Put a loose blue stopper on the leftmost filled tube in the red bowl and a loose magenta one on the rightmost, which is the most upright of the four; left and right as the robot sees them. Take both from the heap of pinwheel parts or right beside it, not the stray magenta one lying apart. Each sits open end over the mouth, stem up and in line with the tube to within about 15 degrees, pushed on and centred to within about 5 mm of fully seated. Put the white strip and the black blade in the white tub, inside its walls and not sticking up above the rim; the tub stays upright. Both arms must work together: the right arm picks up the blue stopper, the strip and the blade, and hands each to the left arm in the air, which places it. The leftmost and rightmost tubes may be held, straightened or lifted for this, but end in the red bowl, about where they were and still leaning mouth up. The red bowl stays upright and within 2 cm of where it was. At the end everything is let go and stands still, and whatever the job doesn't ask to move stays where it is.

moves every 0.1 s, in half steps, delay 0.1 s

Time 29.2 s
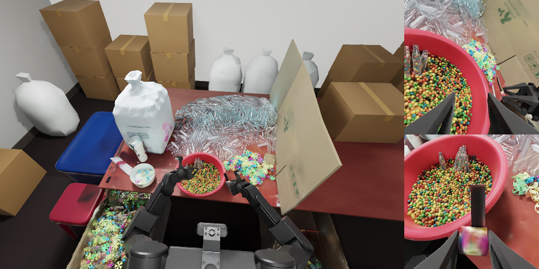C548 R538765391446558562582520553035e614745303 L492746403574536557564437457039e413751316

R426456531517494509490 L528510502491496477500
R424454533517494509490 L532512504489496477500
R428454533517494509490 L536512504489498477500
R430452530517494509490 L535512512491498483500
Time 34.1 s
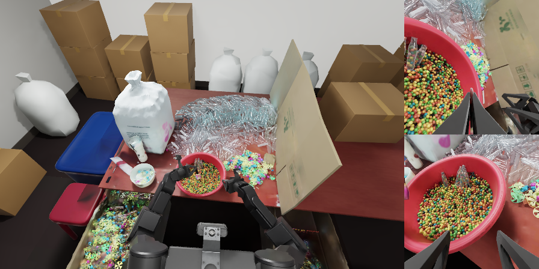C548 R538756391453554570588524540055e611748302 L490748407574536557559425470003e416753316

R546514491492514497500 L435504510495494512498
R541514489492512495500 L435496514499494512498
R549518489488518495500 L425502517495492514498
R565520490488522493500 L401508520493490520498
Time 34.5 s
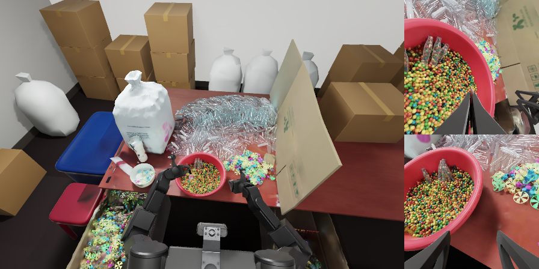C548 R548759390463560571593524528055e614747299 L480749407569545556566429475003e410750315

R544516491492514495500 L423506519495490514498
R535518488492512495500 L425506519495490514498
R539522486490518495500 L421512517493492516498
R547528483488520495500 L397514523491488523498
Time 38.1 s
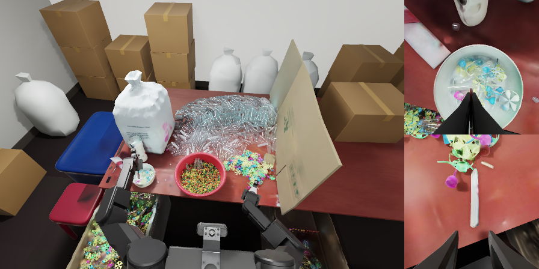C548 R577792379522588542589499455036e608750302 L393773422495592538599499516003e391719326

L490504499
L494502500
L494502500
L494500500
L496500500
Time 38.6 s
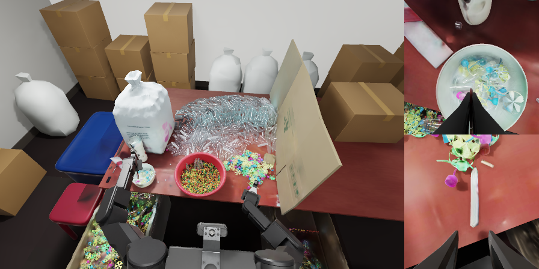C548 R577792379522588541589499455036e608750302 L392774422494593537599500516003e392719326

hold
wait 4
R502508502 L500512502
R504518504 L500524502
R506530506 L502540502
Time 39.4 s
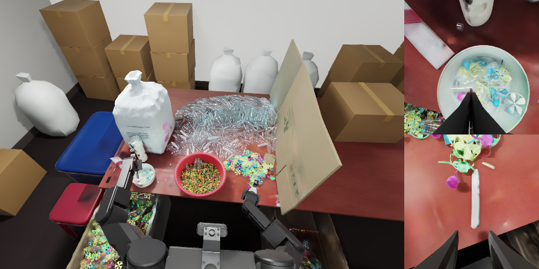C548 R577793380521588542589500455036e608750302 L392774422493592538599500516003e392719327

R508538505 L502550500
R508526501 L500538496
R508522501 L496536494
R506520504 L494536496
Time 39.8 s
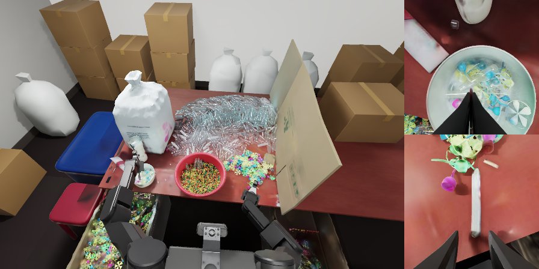C548 R578797382521588542589500455036e606752302 L393780424494592538599500516003e395721329

R506522502 L498538494
R504518500 L500532494
R506514500 L498526494
R502512500 L496526492
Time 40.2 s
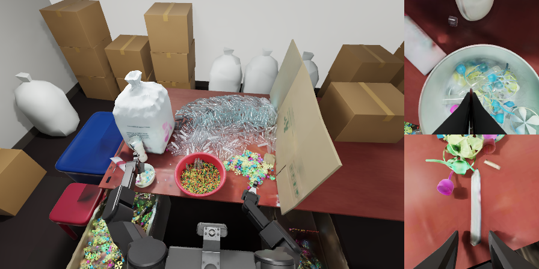C548 R579800383522588542589500455036e605753301 L393785424494592538599500516003e396722330

R502510498 L498520492
R502510496 L499520492
R502512498 L500522494
R502512498 L500526494
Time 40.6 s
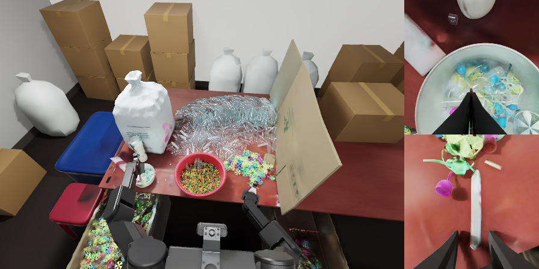C548 R579801384522588542589500455036e604753301 L392788424493592538599500517003e397722330

R502510498 L499520492
R502510496498500500465 L498514492496498500522
R502510494498500500465 L496508492498498500522
R505510492498500500479 L498506494498500500517
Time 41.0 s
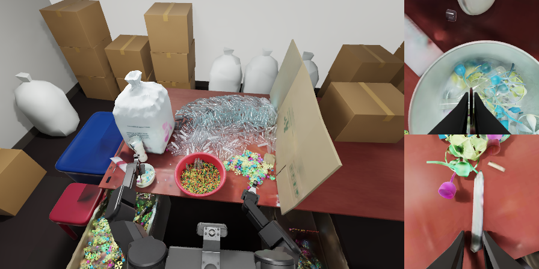C548 R579802384521588543590500456017e604753301 L392790424493592538599500517014e398723331

R503504492498500500489 L500506496
R505504490498500498489 L500504496
R503504492498500498489 L500504496
R505502492 L500504496
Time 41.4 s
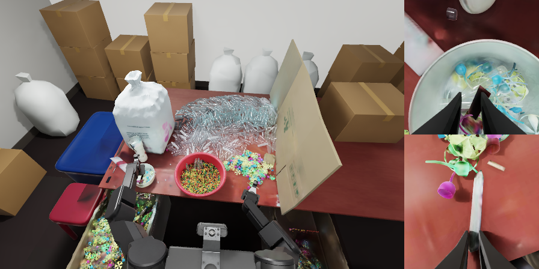C548 R579802384520588543589501455012e604753301 L392790424493593537599500517023e398723331

R505502492
R506502494
R506502494
R502504494
R502504494
R502504494
R502504494
R502504496
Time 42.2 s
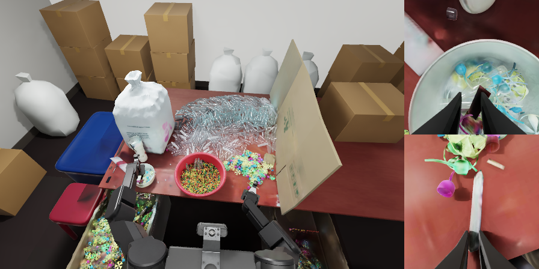C548 R579802384520588542589501455012e604753301 L392790424493593537599500517023e398723331

R504504496
R502504496
R502504496
R502504498
R502504498
R502504498
R504502498
R502504498
R502502498
R502504498
R502502498
R502492498 L502472498
R502482498 L506444494
R500442496504498500490 L514402497508504498500
R496400498508494501490 L516376495510504495500
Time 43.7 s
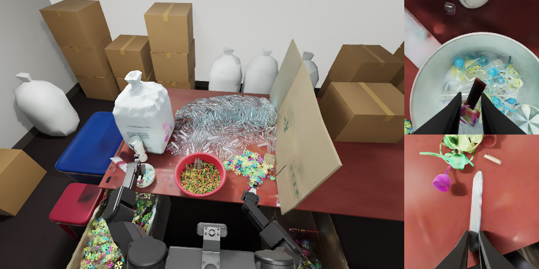C548 R579801381521590539589499455012e606752301 L394786421493594534599501517023e396723329

R481378521522480505490 L546380493517510485500
R467376544533470508490 L578394491522514475500
R463394544531474510490 L581426485519514477500
R472408540529480508490 L571442487517514479500
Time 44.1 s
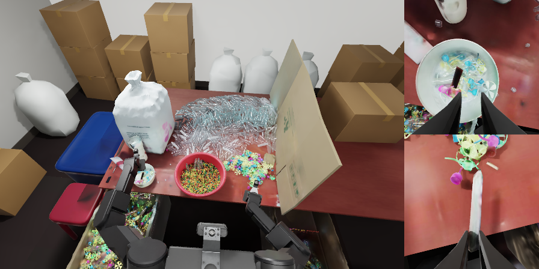C548 R577789379514587546594502467012e612748299 L404767419506591542599488512023e389721322

R478422535525482508490 L563444490517512479500
R486438529518490507490 L532460494511506489500
R488442525518490505490 L534464492509506489500
R480438527520484507490 L548460491511506483500
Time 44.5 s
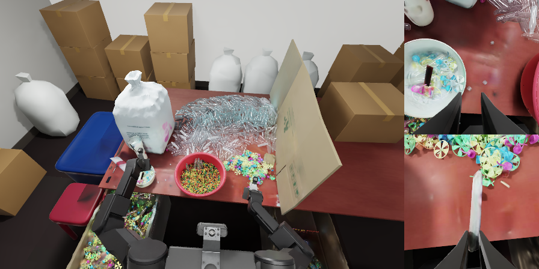C548 R573781382506583556597508478012e615747297 L416760417520586547597475504023e388724318

R480432525523482509490 L563456488515510479500
R489442523518490505490 L544468493511508487500
R483446521516490505490 L548472495511508487500
R474442526518484507490 L566472496513508481500
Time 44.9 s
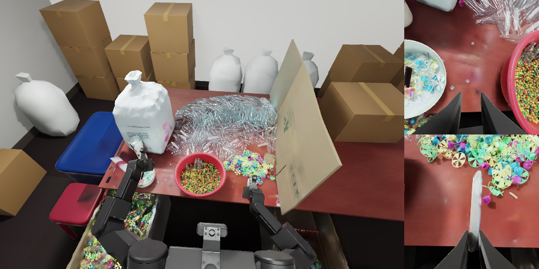C548 R570776384498579562599512489012e616746296 L424755415531580551594466498023e388726315

R470436526523482509490 L586472491515512477500
R485442523518490505490 L568480494509510483500
R479448521516490505490 L562482494509508485506
R468446526520484507490 L568478498513508481506
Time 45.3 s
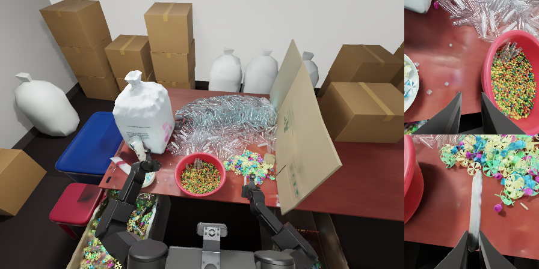C548 R566772386490574567599514499012e617745295 L435752413542573554589456490024e390730315

R462440528522482507490 L588482492513510477500
R476446526516488505490 L566488494507508484500
R468446528516488507490 L562486494509508485500
R456442533521484509490 L566482498511508483500
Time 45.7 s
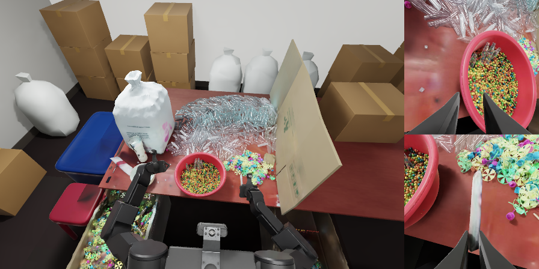C548 R560770387481570569598516511012e617745295 L447750412551565556584448484028e394736315

R448440537523482509490 L590486492511510479500
R464444534518490507490 L566490494507508484500
R452448537518488507490 L562488492507508484507
R434452538521482509490 L562484498511506483507
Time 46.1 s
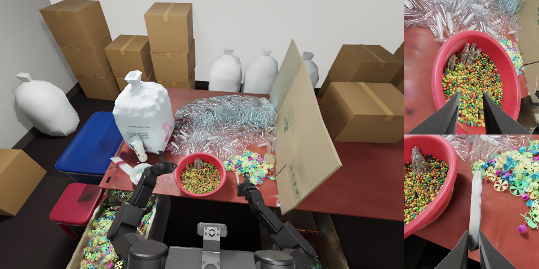C548 R555767389473564572596517522012e616745297 L459750411560556557577441477030e399741315

R422450541521480509490 L588486492513510479500
R446452535516488507490 L566490492507508484500
R448454537518488507490 L560492492505508486500
R436454540521484509490 L566488496509508483500
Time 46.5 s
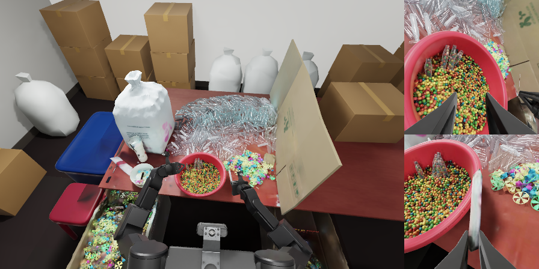C548 R545766392463558573593518533012e613747300 L471748411568546557570435470034e405746316

R421454543521482509490 L586488493511510477500
R440452536516488507490 L560496492505506484500
R446452535516488507490 L554502495503506488507
R436450540520484507490 L562498500507506484507
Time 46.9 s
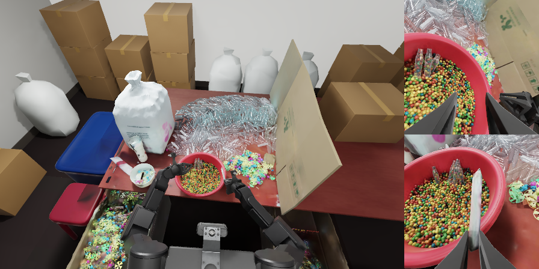C548 R534765395454552572588518544012e609748305 L483746409575535556561431461036e412750317

R421450545523482509490 L586498497507510480500
R442450536518488507490 L560506496501506488500
R448454535516488505490 L543512507500502494500
R442452536520486505490 L535510518500500496500
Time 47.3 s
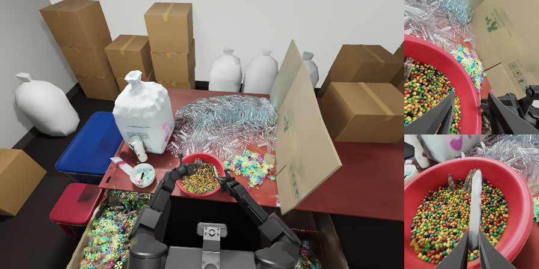C548 R524764398445545570583517554012e604748309 L495745409580525554552428455040e418753318

R434448540520486507490 L547510519500502496500
R438448534516486507490 L543498519
R466454530512494505490 L532492524
R484452527510498503490 L526494524
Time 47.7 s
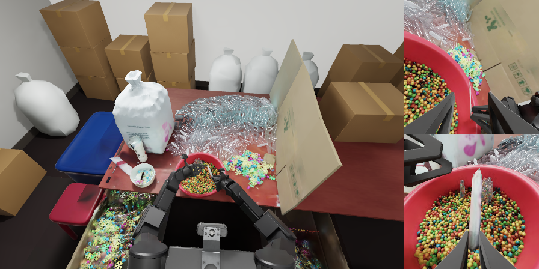C548 R515764401438539568577515562012e601748314 L501748411581524553551426456040e423754320

R487452521510498503490 L525496520
R485448519510498505490 L521496519
R485450521510498503490 L519494517
R485450521510498503490 L519492519
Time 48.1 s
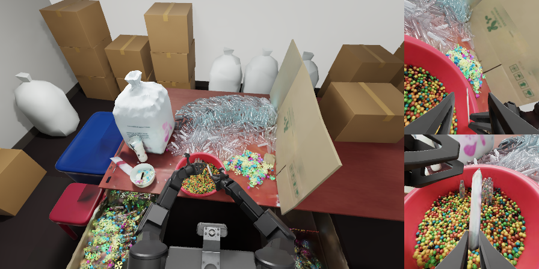C548 R515764401438539568577515562012e600748314 L505749413581524553551426456040e426754322

R487458515508500503490 L521492517
R492478506 L519492517
R496490500 L515490513
R498492500 L509490511
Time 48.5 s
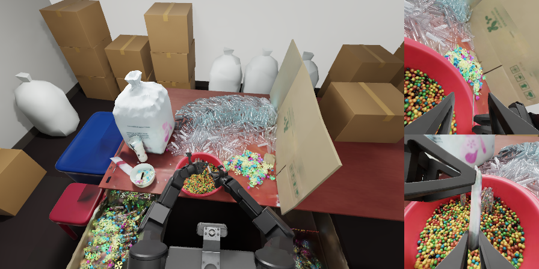C548 R514759403437537569577513563012e599747317 L507750415581524553551426456040e428754324

R498492500 L506490508
R498494500 L506490508
R500496500 L506488508
L506488508
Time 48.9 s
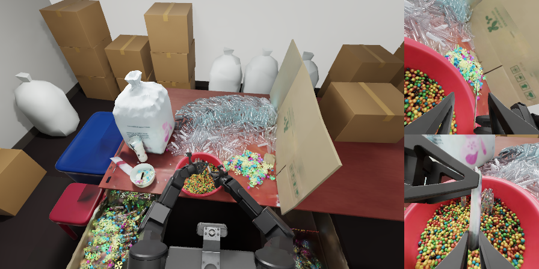C548 R513758403437536569577513563012e599747317 L507750415581524554551426456040e428753324

L506490508
L504496504
hold
hold
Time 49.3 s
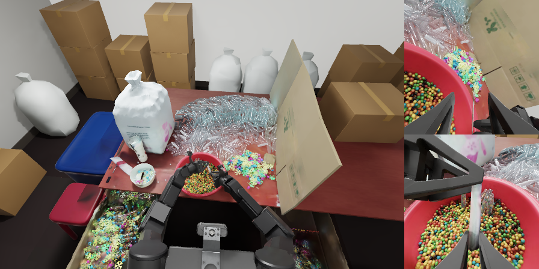C548 R513758403437536569577513563012e599747317 L508749416581523554551426455040e429753325

hold
L500500500500500498460
L500500500500500498460
L500500500500500498474
L498500500500500498495
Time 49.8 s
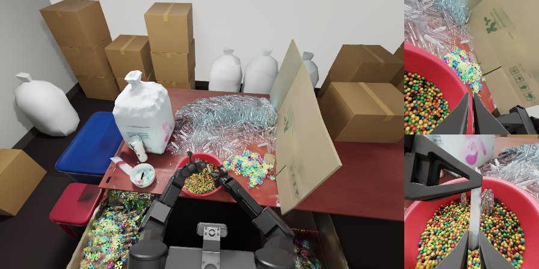C548 R513758403437536569577513563012e599747317 L508748416581522554550426455003e429753325

hold
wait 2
R500500500500500500523
R500500500500500500523
R500500500500500500520
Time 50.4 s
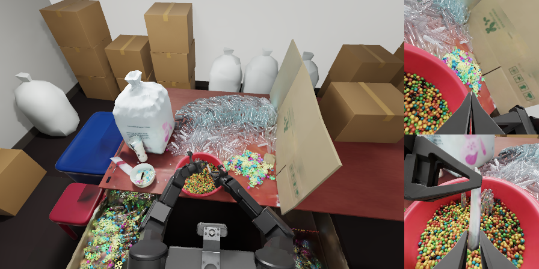C548 R513758404437536569577513563022e599747317 L508749416582522553550426454000e429753325

hold
hold
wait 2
R517490481
R534482462
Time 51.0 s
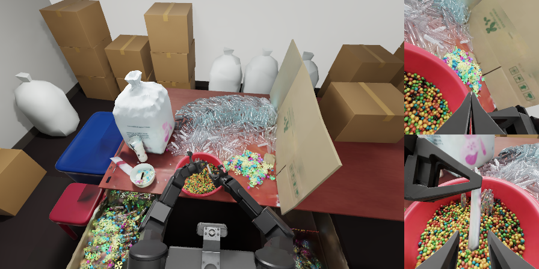C548 R513757403437536569577513563033e600747316 L508749416582522553550426455000e429753325

R562480464496510502500 L483488489
R585500475486520501500 L467480478
R563502484488516501500 L462478476
R548498499492516502500 L437492486499496508500
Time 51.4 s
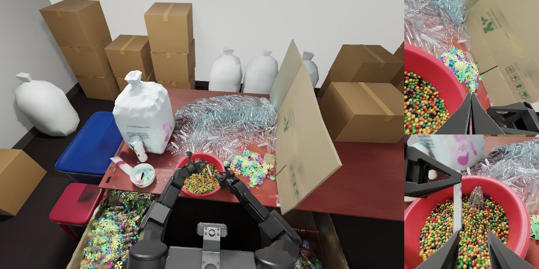C548 R524753399443537573581516556033e606747311 L507746413582521553548425454000e427753324

R547506511488522503500 L423496493495494514500
R547516513484524503500 L416492495497492514500
R543514513486522503500 L416498501495492516500
R541512513486522505500 L418510505493492518500
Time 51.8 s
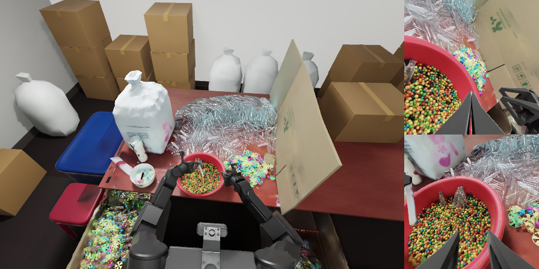C548 R534752403454542579589520541033e607747309 L494746412578530554556428460000e419751321

R537510516486522505500 L417510511493490520500
R533510516486522505500 L413506516493488520500
R535508520486522505500 L415502517495490522500
R537506522488522503500 L415496519495490522500
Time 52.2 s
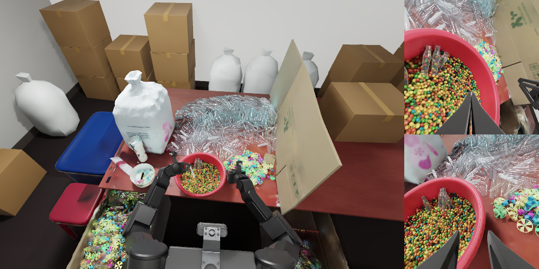C548 R542753405466548581594526524033e606747310 L481750413571544555566432469000e411747320

R542506527488524503500 L411498522495488522500
R540506530488524503500 L411504522493488522500
R538508530488522503500 L411510522491488521500
R540510528488522503500 L409510522491488523500
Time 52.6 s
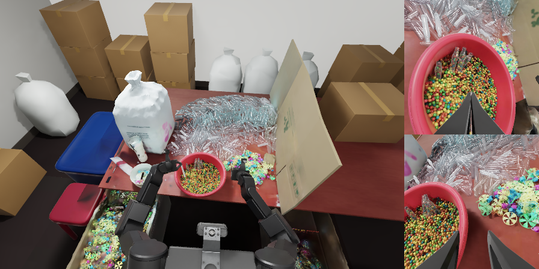C548 R550754409478554581596529507033e604747312 L466751416562555556576439476000e405742320

R540512528488524503500 L409512520492488525500
R538516526488524503500 L411512520491490523500
R534520526488524503500 L409512520489490523500
R536522524488524501500 L405514520489488523500
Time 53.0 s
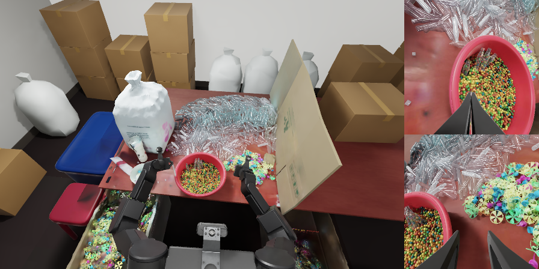C548 R558756413490560579595530489033e602746315 L452753419551566555584448484000e400736321

R534522524486524501500 L407512518491488523500
R532524524486524503500 L405514516490486525500
R530528524488524503500 L407516516490488525500
R529532520486524503500 L409514518489488523500
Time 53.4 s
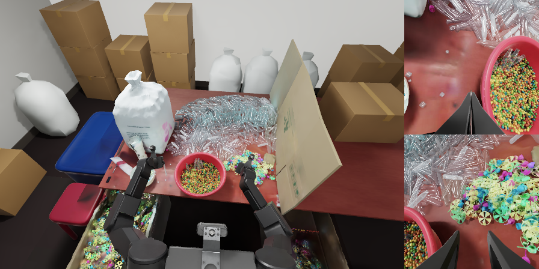C548 R564760417502566575591530471033e598745319 L438756421538576553591459493000e396730322

R531538520486524503495 L407518516490486525500
R531536522486526501495 L405522514488486525500
R529538518486524501500 L410522510487488523500
R525540518486524503500 L409524512488486525500
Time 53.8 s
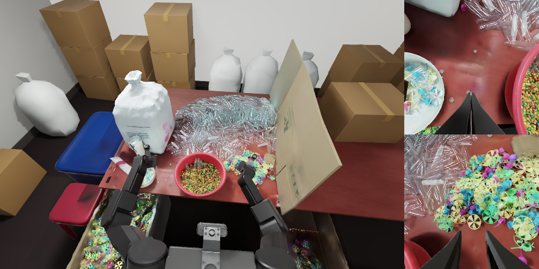C548 R570766421513572568584528454028e593744324 L424760424523584549596472502000e394725325

R531546518484528503500 L408528510488486527500
R527542516486524503500 L420524507489486523500
R527542518486524503500 L422526505487486523500
R527546516486524503500 L426524505487488523500
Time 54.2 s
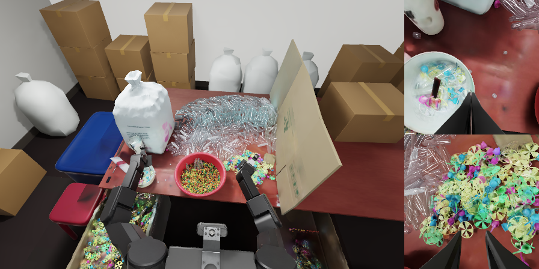C548 R575773424522577559575526438028e588743328 L411766426507590543599488510001e394721328

R523544517486522503500 L434522506489490519500
R513536509488514505500 L452516505493492514500
R510532507490508505495 L476510504497496508500
R513530509494504502495 L496502504
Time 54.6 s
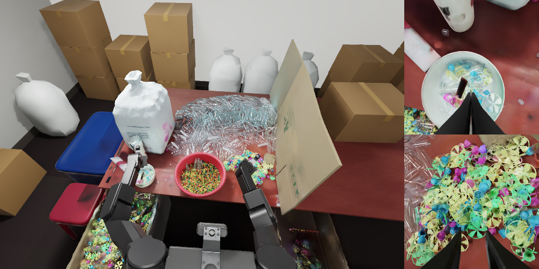C548 R580779427528581552566522429027e582741333 L400770426495593537599499517001e395719330

R509528509496504502500 L502498504
R502524508 L502496504
R500522506 L502496504
R502520506496502502500 L500496504
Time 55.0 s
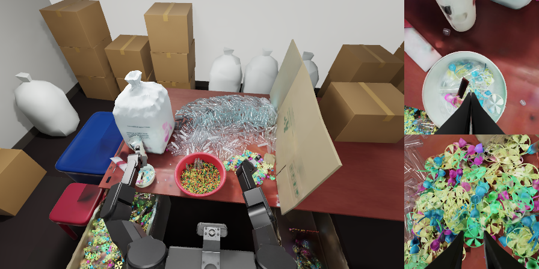C548 R582783429529581550565522427023e581740334 L400770426494593537599500517001e395718331

R502518506
R500516506
R498514504496502502500
R498512500
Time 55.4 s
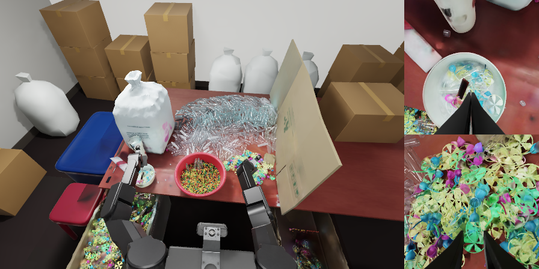C548 R583785430530582550564521427023e580739335 L400770426494593537599500517000e395718331

R494506500
R494504500
R494504500
R494504500
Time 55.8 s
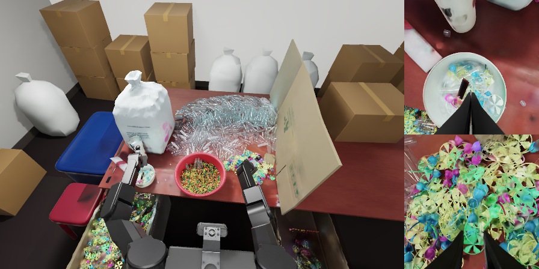C548 R583786430530582549564521426023e580738336 L400770426493593537599500517000e395718331

R496502502
hold
hold
hold
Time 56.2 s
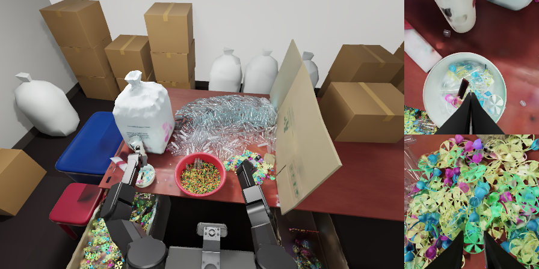C548 R583786430529583548564521426023e579738336 L400770426493593537599500517000e395718331

hold
R502508502 L500510502500500500506
R504514506498502502500 L500520502
R508520507498506502500 L502534500
R511522509498506502500 L502542498
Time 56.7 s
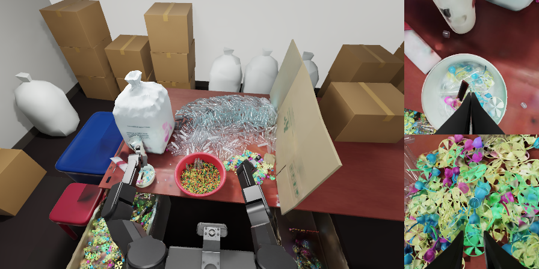C548 R583788431529583548563521425023e578737337 L400771427494592538599500516001e396719331

R508526507 L500550494
R510526505 L498552492
R506518500 L495544488
R504512500 L497542486494498500500
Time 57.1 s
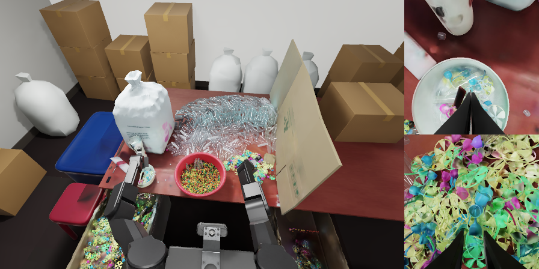C548 R585791433529583548561522424023e577734340 L400777429494592539599500516001e398720333

R504510504 L497538488
R502508504 L499534488
R502506502 L499534488
R500506500 L497532488
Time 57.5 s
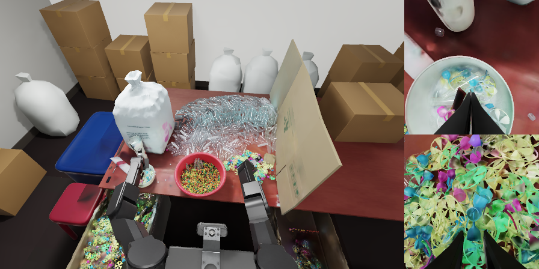C548 R585793434529583547561521424023e576733341 L400780429494592539599500517000e400721333

R502506500 L499532488
R502504502 L499532488
R502504502 L499532488
R500504500 L497530486
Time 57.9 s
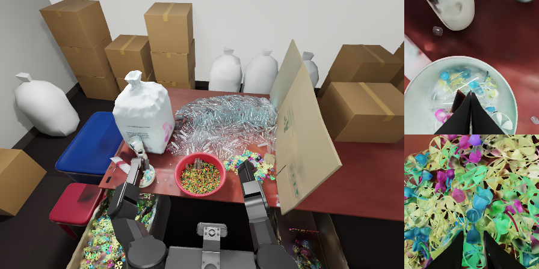C548 R586794434529583547561521424023e576732342 L400783429494592539599500517001e401722334

R500504498498500500495 L499526486496500500524
R500504498498500500495 L499520488496500500524
R500504500500500500493 L499518488498500500515
R498502500500500500493 L499516490
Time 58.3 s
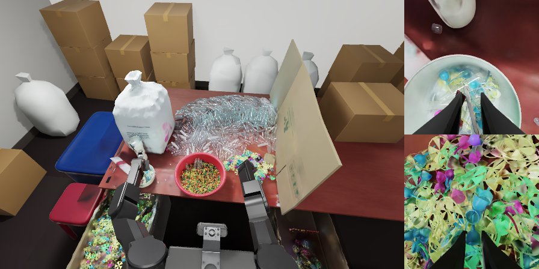C548 R586794435529583547561521424018e575731342 L400785428493592538599500517023e401722334

R500502498500500500493 L499512492
R500502498500500500494
R500502500500500500495
R502502500500500500495
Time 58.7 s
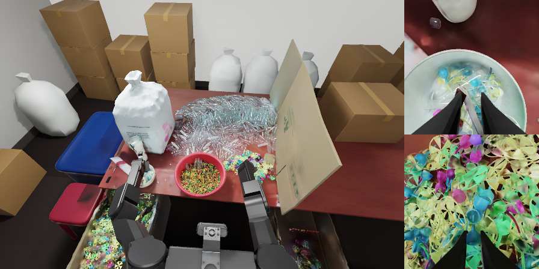C548 R586794435529583547561521424016e575731342 L400787427493593537599500517023e401723334

R502502498500500500507
hold
hold
hold
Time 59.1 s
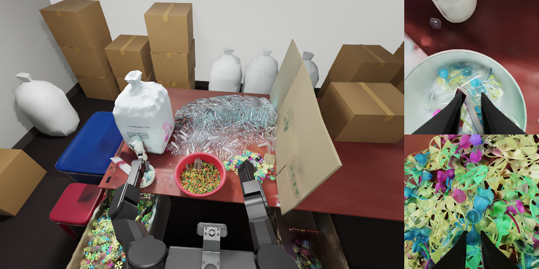C548 R586794435529583547561521424016e575731342 L400787427493593537599500517023e401723333

R498496498500500500490 L502482496
R494492494 L504462494
R489480491 L510436493
R489474485 L498418492
R485452487508490496490 L507414490506504498500
